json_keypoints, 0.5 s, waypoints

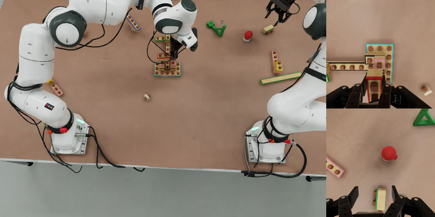R 659 -594 133, -15 18 -97, 81 59 -1, 71. L 386 -14 142, 0 16 -99, -100 -3 0, 32. Camera -307 -3 1138, 36 2 -93, 5 -100 -1
{"right": {"points": [676.7, -615.5, 249.2, 622.5, -620.5, 133.0, 695.7, -566.8, 132.0]}, "left": {"points": [386.5, -33.2, 260.7, 360.1, -14.6, 142.2, 411.9, -13.2, 142.2]}}

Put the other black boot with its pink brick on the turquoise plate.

{"right": {"points": [732.2, -697.5, 205.2, 676.6, -695.1, 89.6, 754.1, -647.8, 89.0]}, "left": {"points": [378.4, -45.0, 247.2, 368.0, -26.2, 128.7, 388.3, -25.8, 128.7]}}
